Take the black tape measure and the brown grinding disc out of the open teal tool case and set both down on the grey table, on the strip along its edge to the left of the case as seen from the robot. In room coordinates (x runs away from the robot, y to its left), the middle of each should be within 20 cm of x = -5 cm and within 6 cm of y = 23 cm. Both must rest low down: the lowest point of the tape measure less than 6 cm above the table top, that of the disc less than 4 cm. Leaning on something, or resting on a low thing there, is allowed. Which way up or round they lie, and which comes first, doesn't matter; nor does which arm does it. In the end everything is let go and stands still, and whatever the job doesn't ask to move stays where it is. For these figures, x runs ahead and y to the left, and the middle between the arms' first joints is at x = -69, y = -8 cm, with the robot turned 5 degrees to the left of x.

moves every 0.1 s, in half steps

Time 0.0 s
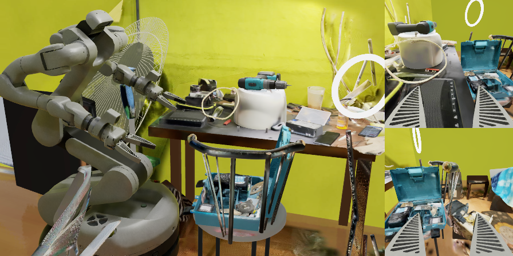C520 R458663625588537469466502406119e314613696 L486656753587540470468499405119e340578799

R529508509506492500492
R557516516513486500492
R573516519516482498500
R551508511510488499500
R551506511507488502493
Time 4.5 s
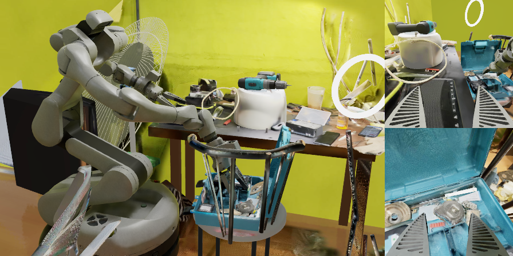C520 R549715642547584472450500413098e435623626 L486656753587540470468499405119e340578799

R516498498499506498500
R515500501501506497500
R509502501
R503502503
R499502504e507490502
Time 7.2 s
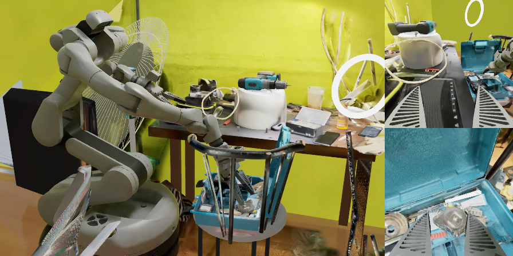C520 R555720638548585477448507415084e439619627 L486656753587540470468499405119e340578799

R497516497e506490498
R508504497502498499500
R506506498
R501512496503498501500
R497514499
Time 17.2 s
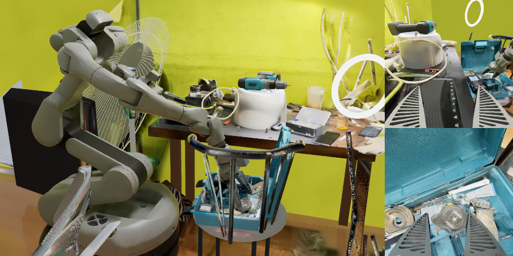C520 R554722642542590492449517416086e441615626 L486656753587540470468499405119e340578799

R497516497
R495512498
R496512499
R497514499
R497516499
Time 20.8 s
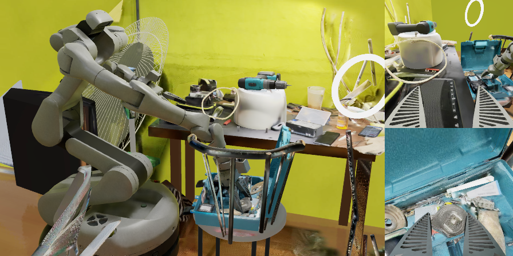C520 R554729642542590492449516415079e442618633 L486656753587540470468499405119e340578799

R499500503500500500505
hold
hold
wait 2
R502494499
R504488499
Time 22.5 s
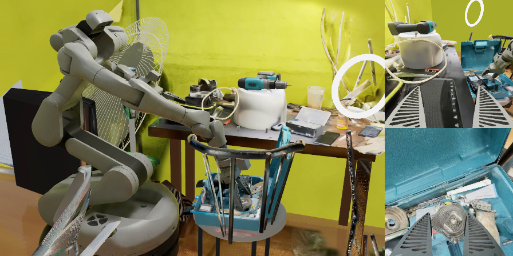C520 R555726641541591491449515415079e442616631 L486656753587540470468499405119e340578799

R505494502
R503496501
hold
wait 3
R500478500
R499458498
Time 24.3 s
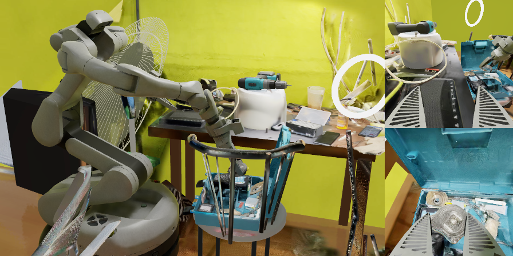C520 R549695660547588507493512401079e440599613 L486656753587540470468499405119e340578799

R483448547496464495500
R485444546496464495500
R484446544494464496500
R484448544494464496500
R485448546494462496500
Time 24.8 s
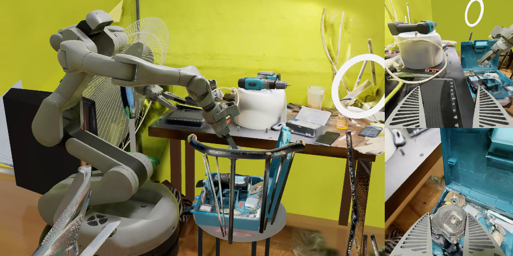C520 R545681673546587520525509404079e440591611 L486656753587540470468499405119e340578799

R483448547494462496500
R482448551494464496500e512476509
R483448553494464496500e513480512
R479452565495464498500
R475452573495464498500
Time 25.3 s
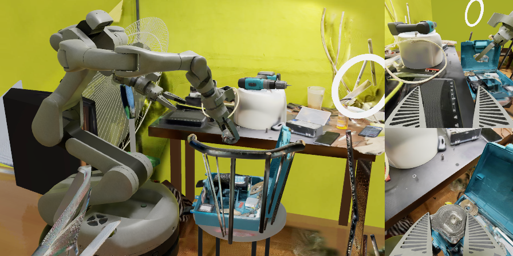C520 R541668686541586530554504416079e443583613 L486656753587540470468499405119e340578799

R480458575496470495500
R485470571497478497500
R484476569497480497500
R490484544497488499500
R491494546497494499500e515510524
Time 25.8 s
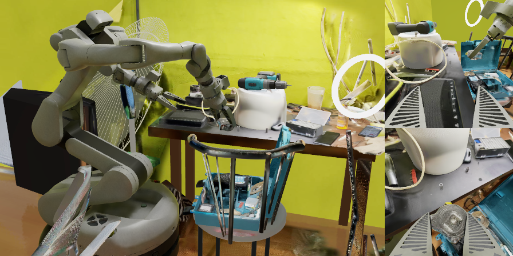C520 R537660703537586536570500428079e448578619 L486656753587540470468499405119e340578799

R490500561e518518534
R480510575501496502500
R485510548
R488508549
R488510562
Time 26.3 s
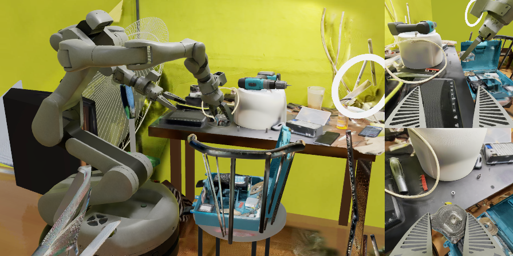C520 R535660715537586536571499429079e451580627 L486656753587540470468499405119e340578799

R486512573
R491528558
R493540541
R494542525e503538520
R498540511e500536513
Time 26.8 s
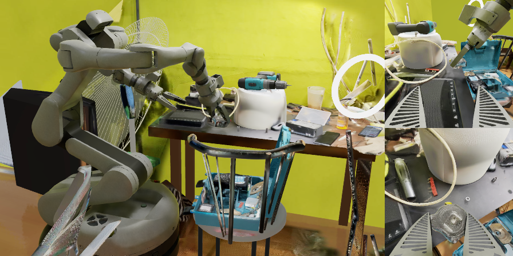C520 R532666728536586537571500430079e454586634 L486656753587540470468499405119e340578799

R497536503
R498532501
R500526500
R500522500
R500518500
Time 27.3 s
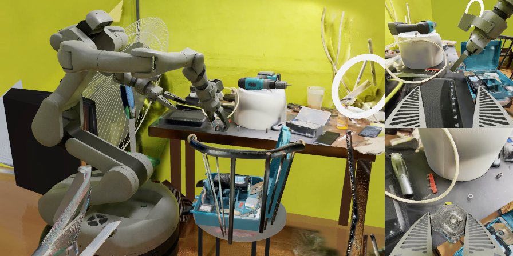C520 R532671728536586536571500430079e454589635 L486656753587540470468499405119e340578799

R500518500
R500518500
R500518500
R501516502
R501512502
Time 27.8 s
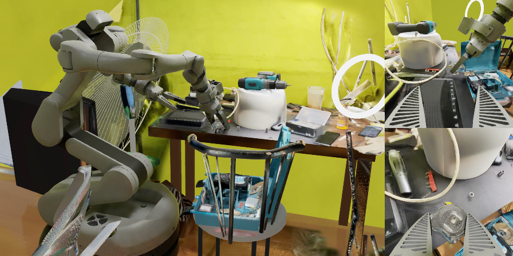C520 R532674728536586536571500430079e454591635 L486656753587540470468499405119e340578799

R500508500
R500508500
R500508500
R500504500
hold
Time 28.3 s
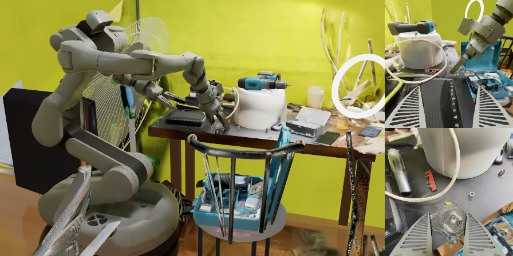C520 R532674728536586536571500430079e453591635 L486656753587540470468499405119e340578799

hold
R500504500
R500504500
R500504500500500500518
R500502500500500500518
R498502501500500500512
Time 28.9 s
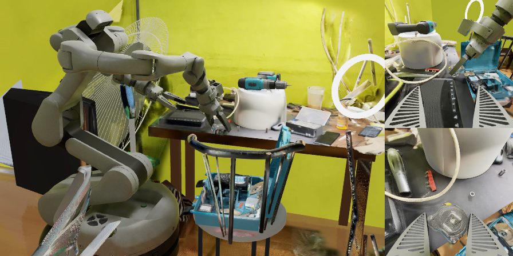C520 R532675729536586537571500430095e453591635 L486656753587540470468499405119e340578799

R497502499
R499500498
hold
hold
R496464495
R493428492
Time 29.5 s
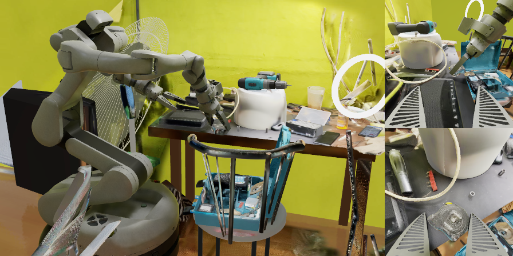C520 R531671728536586537571500430095e453590634 L486656753587540470468499405119e340578799

R496414472500504500500
R496424448499510498500
R498456430499516498500e481496454
R498484424499518498500e476514451
R493506422499520503500
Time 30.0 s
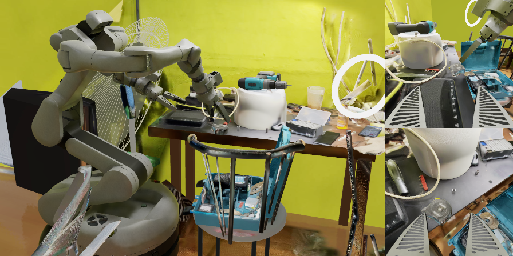C520 R531660714541586532562499422095e450586624 L486656753587540470468499405119e340578799

R494502449501514502500
R500498451502514499500
R497500439502516499500
R498500429502520499500
R500500451502514499500
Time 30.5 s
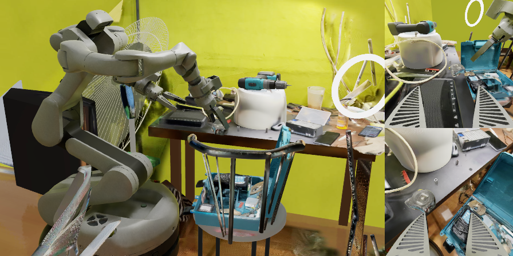C520 R530661699545586526551499414095e444588615 L486656753587540470468499405119e340578799

R499500449502514499500e477514472
R497502437502516499500
R495504427502520499500
R497500450500514500500
R497500450500514500500
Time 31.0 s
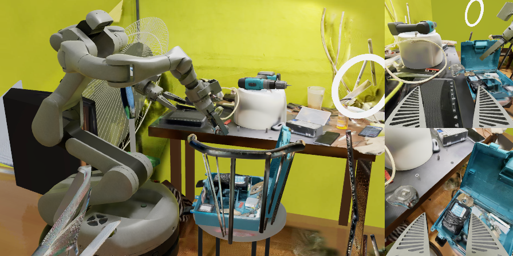C520 R529661685548585520539499408095e437590607 L486656753587540470468499405119e340578799

R497500439502518499500
R497502427502520499500
R496502448503514501500e474486475
R496502448501514502500e475482477
R501492438501516497500
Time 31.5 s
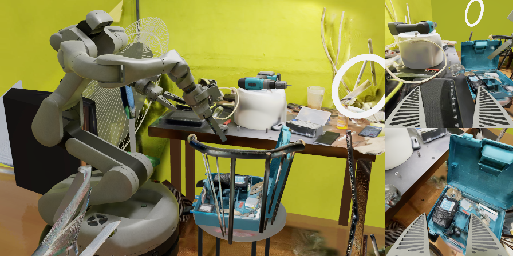C520 R529663670550585513526500403095e430589601 L486656753587540470468499405119e340578799

R501496425501520497500
R498500448500514500500
R495504451500514500500
R495504438500518500500e471488479
R494506430501520502500e467484478
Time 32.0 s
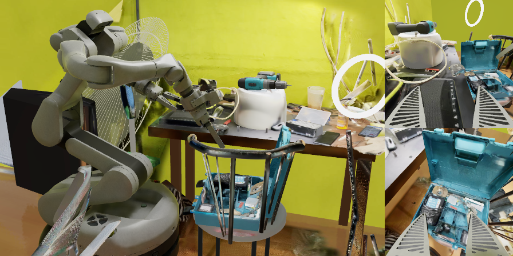C520 R528664654552585506511500401095e423589596 L486656753587540470468499405119e340578799

R503490450501514497500
R503492456501510497500
R500498458500510500500
R499500462500510500500
R499498468500510500500e487482492
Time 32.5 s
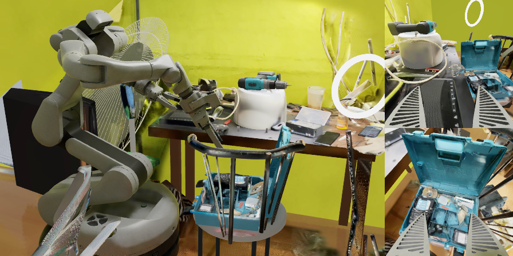C520 R527665644552585501502500400095e418587593 L486656753587540470468499405119e340578799

R499500475502508499500e488480491
R507486483
R505490485499504498500
R502496487
R501496491500504500500
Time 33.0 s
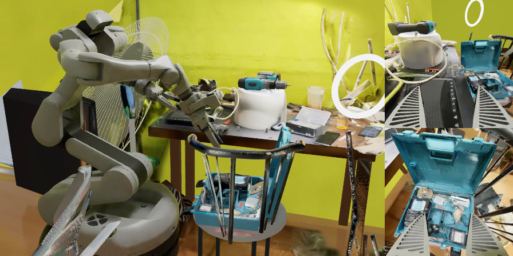C520 R527664640553585499498500400095e417585592 L486656753587540470468499405119e340578799

R500496489e494482496
R502496487e494478496
R507486491501502497500
R507490495
R502496499
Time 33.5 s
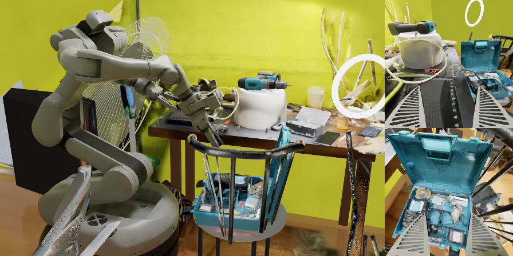C520 R527664637553585498497500400095e416583592 L486656753587540470468499405119e340579799

R503496501
hold
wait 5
L506494475489512500500
L511488447477522502500
L515486435473526501494
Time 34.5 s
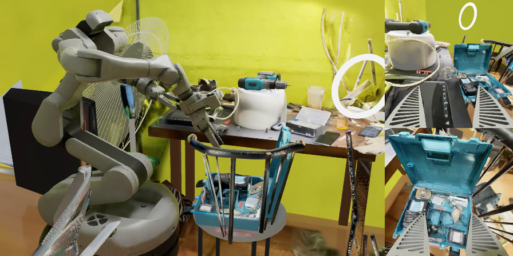C520 R528664637553585498496500400095e416583592 L487655748584538461462491408119e342582802

L516484433473528501494e540566558
L519486429473528501494e553576564
L519488423473528501500
L515492452485518499500
L520494455487514500500
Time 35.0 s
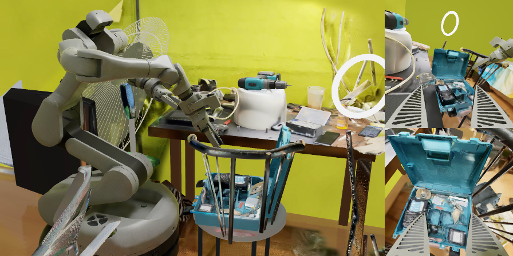C520 R528664637553585498496500400095e416583592 L491652733573528437444471422110e352599814

L525494440482516504500
L529492434482516504500
L535494438489512504493
L542500438491506505493e576576517
L543502436492506507500
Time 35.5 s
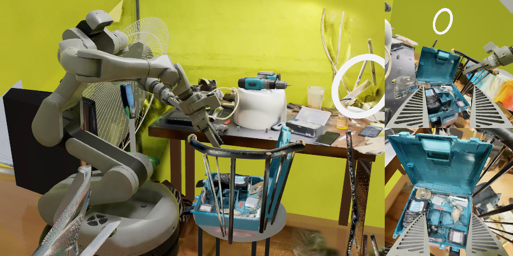C520 R528664637553585498496500400095e416583592 L498651718565523427439459433102e367617819

L531500455495504504500
L536504459499498504500
L545512454501494510500
L553508445504494511500
L539500461502496506500
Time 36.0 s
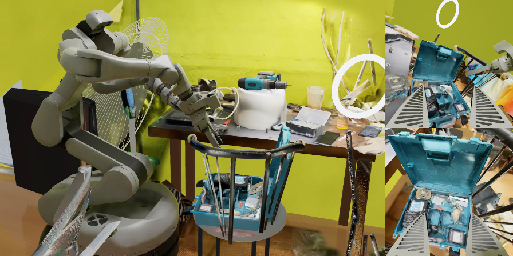C520 R528664637553585498496500400095e416583592 L509654705564529429445453431102e385636814

L542500462504494505500
L548514457508490510500
L556510450508490510500
L545500465505492507500
L545502467505492507500
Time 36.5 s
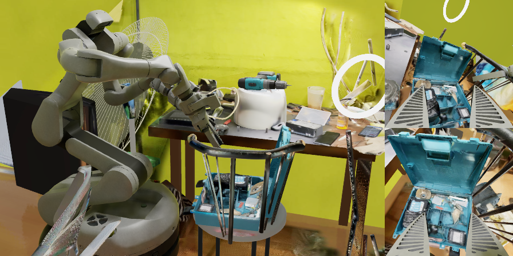C520 R528664637553585498496500400095e416583592 L519658696566538436454453425102e403650801

L549516459508490510500
L558516454510490509500
L543504465506494506500e571520449
L542510468508494506500e571510460
L551528469513494506500
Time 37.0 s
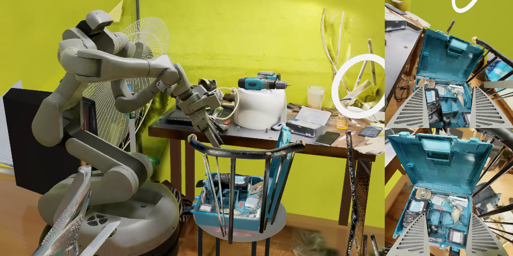C520 R528664637553585498496500400095e416583592 L530664687567549445464457417102e420656786

L557530463513494508500
L541518472510496505500
L540522475512498504500
L546540479518498504500
L551546475521498505500
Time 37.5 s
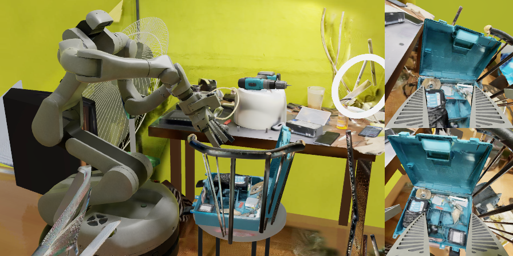C520 R528664637553585498496500400095e416583592 L541674681566560454469466411102e435656774

L538530482514498503500
L536532487515500501500
L539548490520502501500
L546554492522502503500e551480465
L534534494515502501500e533486467
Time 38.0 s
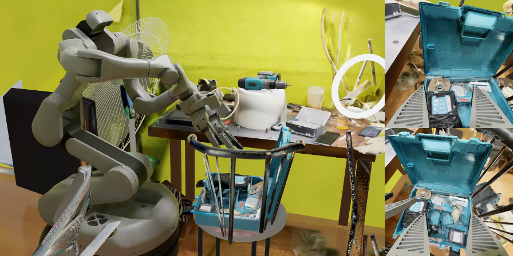C520 R528664637553585498496500400095e416583592 L551685679564568465469481407102e447652767

L526534484516504503500
L533550486522504503500
L543556489524506502500
L532532495513504502500
L533530499515502501500
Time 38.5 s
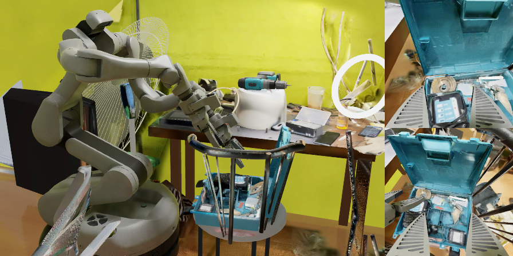C520 R528664637553585498496500400095e416583592 L558697676561575474466495406102e458647761

L538546495522502501500e540470464
L542552491522504501500e545464458
L527530486513504502500
L524524491511502500500
L524524491511502500500
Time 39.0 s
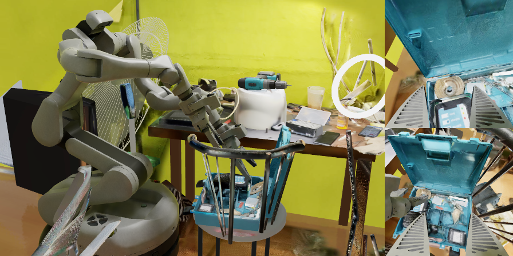C520 R528664637553585498496500400095e416583592 L565708676560579484464509407102e466640754

L523524492511502500500
L521516494509502501500
L517512494506500500500
L515508495506500498500
L510508492
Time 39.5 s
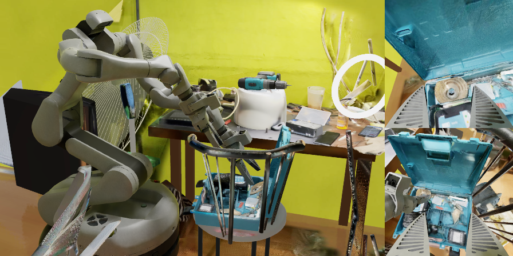C520 R528664637553585498496500400095e416583592 L569713675559580490463515408102e471634749

L509506495503502501500
L508506497504502501500
L509504497
L509506495502500499500
L507504495
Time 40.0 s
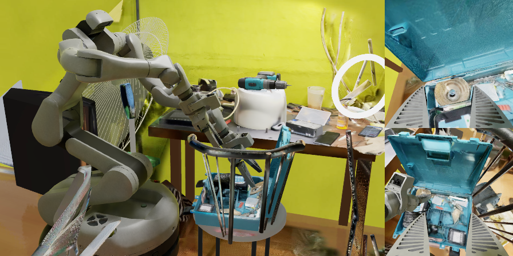C520 R528664637553585498496500400095e416583592 L570715675559580492463518409102e473631747

L502500495
L503498497
L501498497
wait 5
L501502497499498503500
L499508498497494503500
L500510500492492503500
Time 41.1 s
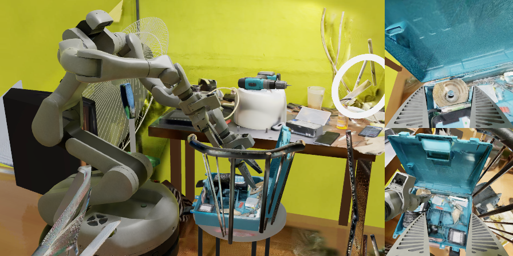C520 R528664637553585498496500400095e416583592 L571715674559581491464516408102e474630746

L499512503492492503500
L497516503495492504500
L495518504495492504500
L497516503493492505500
L498516505493492505500
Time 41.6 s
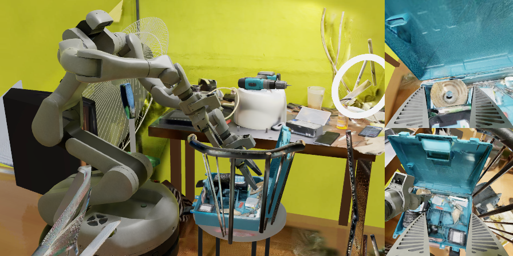C520 R528664637553585498496500400095e416583592 L571717674558581490470510405102e473631746

L495518504495492504500
L492518503495492504500
L495518504497494503500
L496518506
L497516503
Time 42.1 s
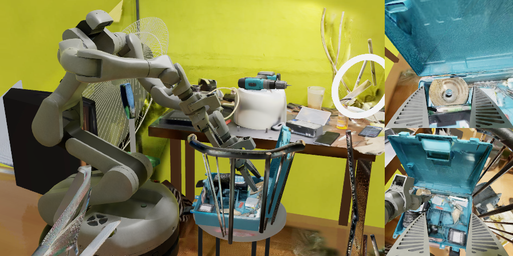C520 R528664637553585498496500400095e416583592 L571720674557582490474507404102e473632746

L498514501499498503500
L501512502
L501510502
L501512504
L501512502
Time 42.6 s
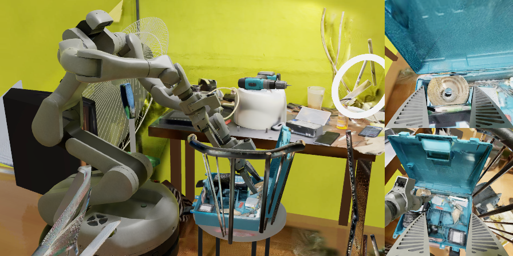C520 R528664637553585498496500400095e416583592 L571723674556582490474506404102e473631745

L503510501
L504508501
L504508501
L505510502
L505510502
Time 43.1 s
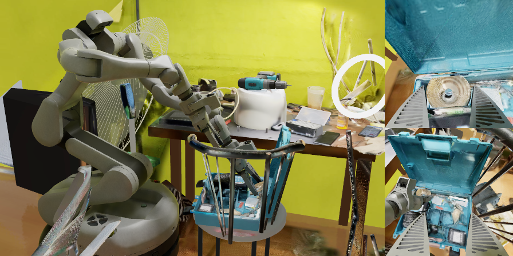C520 R528664637553585498496500400095e416583592 L572726674556582490474506404102e474629744

L504508501
L502504499
hold
hold
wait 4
L500502500500500500495
